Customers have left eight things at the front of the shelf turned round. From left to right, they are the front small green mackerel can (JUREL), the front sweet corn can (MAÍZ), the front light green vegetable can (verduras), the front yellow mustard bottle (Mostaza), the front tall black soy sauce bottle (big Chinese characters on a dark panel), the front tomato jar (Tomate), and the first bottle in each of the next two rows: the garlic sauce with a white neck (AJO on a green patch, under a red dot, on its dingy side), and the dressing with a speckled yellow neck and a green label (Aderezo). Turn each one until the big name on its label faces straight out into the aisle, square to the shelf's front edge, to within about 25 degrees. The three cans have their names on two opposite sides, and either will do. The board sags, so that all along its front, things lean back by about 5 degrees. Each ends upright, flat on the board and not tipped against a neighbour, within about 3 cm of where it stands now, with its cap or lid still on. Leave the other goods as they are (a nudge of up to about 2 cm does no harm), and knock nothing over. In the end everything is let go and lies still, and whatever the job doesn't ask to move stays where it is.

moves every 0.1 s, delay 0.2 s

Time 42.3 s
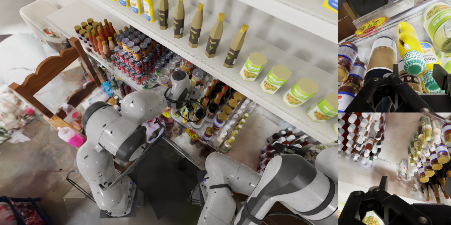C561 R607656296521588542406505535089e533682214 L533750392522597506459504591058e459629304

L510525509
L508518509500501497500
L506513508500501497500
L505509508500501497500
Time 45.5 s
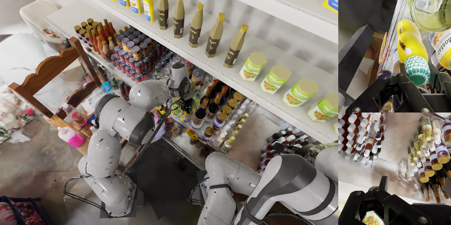C561 R607656296521588542406505535089e533682214 L534757392524594477544511589039e462638318

L498497500
L499497500
L500497500
L500498499
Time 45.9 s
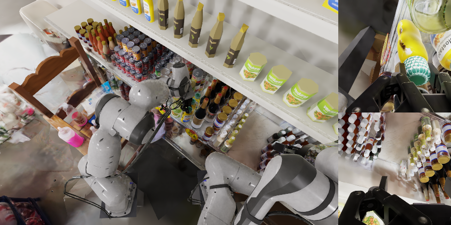C561 R607656296521588542406505535089e533682214 L534757392523594477544511589039e462638319

L500498499
L500498499
L500498499
L500498499
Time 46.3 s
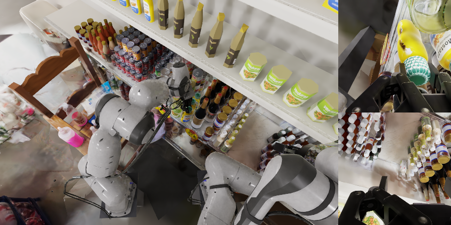C561 R607656296521588542406505535089e533682214 L534757393523594477543511589039e462638319

L500498499
L500499499
L500499499
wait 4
L499501499
L499502499
L500504499
L500507499
L500508500
L500508500
L500508501501500499517
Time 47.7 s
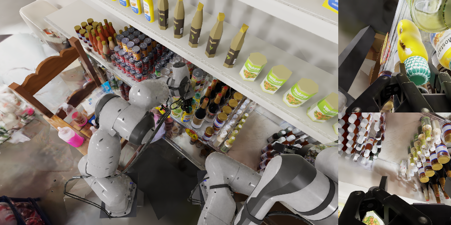C561 R607656296521588542406505535089e533682214 L534756392523594477543511589039e462638318

L500507502501500499517
L500506502501500499517
L501506503501500499511
L500504503
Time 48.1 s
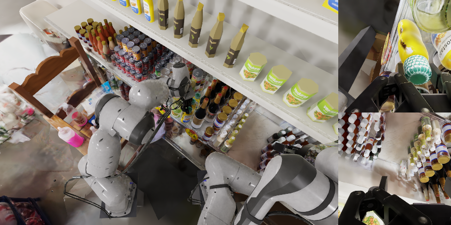C561 R607656296521588542406505535089e533682214 L534757392523594476543512589052e462638318

L499501504502500498500
L497495505504500497500
L496488505505500496500
L493480504506500494500
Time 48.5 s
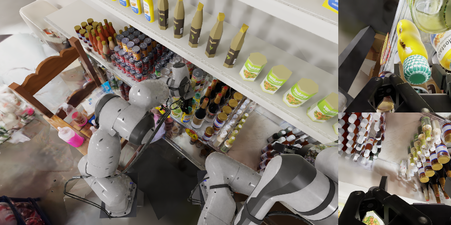C561 R607656296521588542406505535089e533682214 L534756393524595478543510590055e462637318

L491474503507501493500
L490472502506498494500
L490472500505495494500
L492479497503483496500
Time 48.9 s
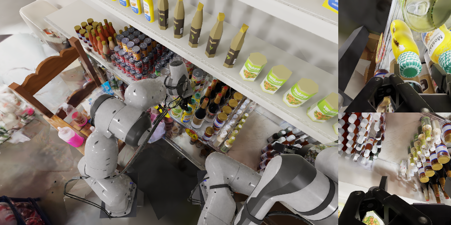C561 R607656296521588542406505535089e533682214 L532749396528595484543503590055e458634315

L494486494500472498500
L497496489497457502500
L500503485496446504500
L501508484496444506500
